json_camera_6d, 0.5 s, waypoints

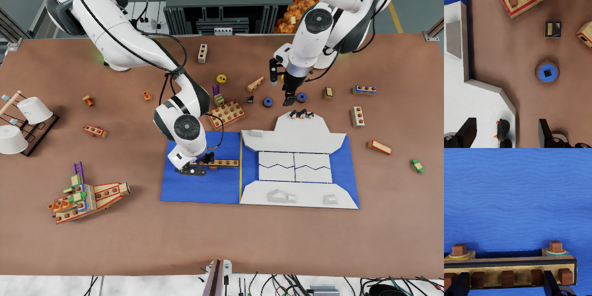R -102 57 896, -2 33 95, -100 -4 -1, 81. L 259 -210 878, 2 33 94, 4 -94 33, 69. Camera 936, -2 -33 -94
{"right": {"position": [-0.102, 0.057, 0.896], "rotation": [-0.033, 0.945, -0.326, -0.999, -0.039, -0.012], "gripper": 0.081}, "left": {"position": [0.259, -0.210, 0.878], "rotation": [-0.999, -0.029, 0.034, 0.039, -0.944, 0.329], "gripper": 0.069}}

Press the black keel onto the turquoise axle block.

{"right": {"position": [-0.101, 0.057, 0.896], "rotation": [-0.041, 0.948, -0.316, -0.999, -0.045, -0.004], "gripper": 0.086}, "left": {"position": [0.259, -0.209, 0.878], "rotation": [-0.999, -0.027, 0.033, 0.037, -0.944, 0.329], "gripper": 0.070}}
